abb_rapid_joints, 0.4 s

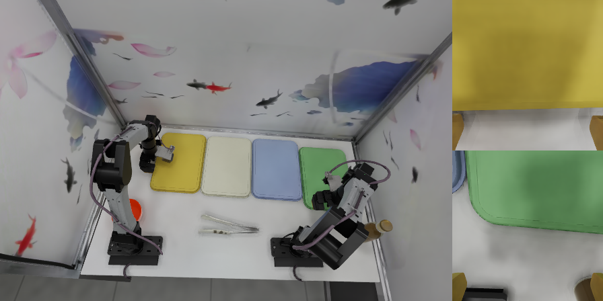R joints -42 72 49 -65 0 -45, 145 -438 93, 2 -1 -100, 5 -100 1, 93. L joints -4 118 82 -56 -6 89, 369 306 20, -4 12 -99, -100 6 4, 93. Camera -136 -27 979, 51 0 -86, 1 -100 1
T_ROB_R: MoveAbsJ [-41.7,72.4,48.7,-65.2,0.2,-44.5], vmax, fine, tool0;
T_ROB_R: g_MoveTo 93.5;
T_ROB_L: MoveAbsJ [-4.2,118.4,82.1,-56.4,-6.5,89.3], vmax, fine, tool0;
T_ROB_L: g_MoveTo 93.3;

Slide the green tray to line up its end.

T_ROB_R: MoveAbsJ [-51.9,80.6,44.1,-54.2,0.3,-48.7], vmax, fine, tool0;
T_ROB_R: g_MoveTo 94.0;
T_ROB_L: MoveAbsJ [0.8,102.9,82.7,-68.6,5.2,60.8], vmax, fine, tool0;
T_ROB_L: g_MoveTo 93.9;
